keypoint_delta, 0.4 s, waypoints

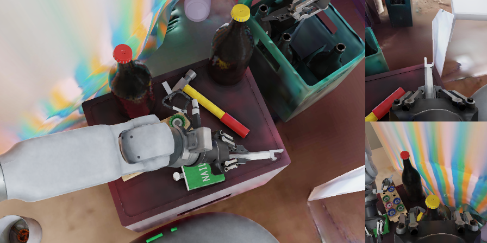R 149 733 425, -74 67 -2, 4 7 100, 55. L 144 1004 202, 70 71 7, 9 0 -100, 16. Camera 1389, 0 96 27, 100 0 0

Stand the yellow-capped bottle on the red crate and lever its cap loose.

R500500500499499495500500504 L500531501496501516499501485
